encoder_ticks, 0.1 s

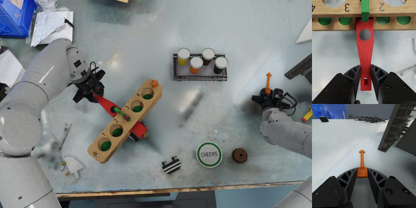R joints 10 -33 -73 -84 130 -30 -16, 519 -492 11, 79 -27 -55, -32 -95 0, 23. L joints -21 -67 59 -60 -48 -30 -65, 489 209 105, -17 -19 -97, -76 65 1, 24. Camera 120 6 1026, 34 -2 -94, -5 -100 0
2165,1667,1216,1096,3530,1712,1864,23,1813,1288,2723,1365,1502,1704,1311,24

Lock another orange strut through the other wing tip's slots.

2194,1675,1204,1080,3520,1721,1856,0,1813,1288,2723,1365,1502,1704,1311,0
